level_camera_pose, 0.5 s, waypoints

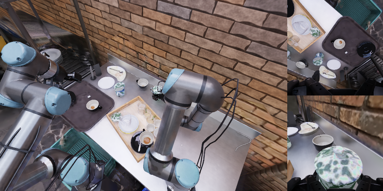R 120 889 725, -35 55 76, 91 0 42, 79. L -364 526 506, 3 87 49, -100 2 3, 88. Camera 958, 0 79 62, 100 -1 0
R530722431465555576591500542079 L409632377503587549400502503088

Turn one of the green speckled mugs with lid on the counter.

R530728431457554572586500551039
